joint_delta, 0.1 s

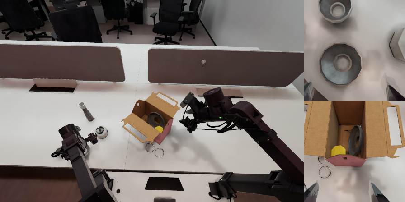R joints 40 73 91 -65 -8 -12, 241 -77 300, 39 54 -75, 81 -59 0, 60. L joints 41 52 41 -52 -1 2, 164 442 99, 30 29 -91, 64 -77 -3, 87. Camera -100 75 817, 64 0 -77, 2 -100 2

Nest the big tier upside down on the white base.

R500500500500500500499 L577511425583527506501
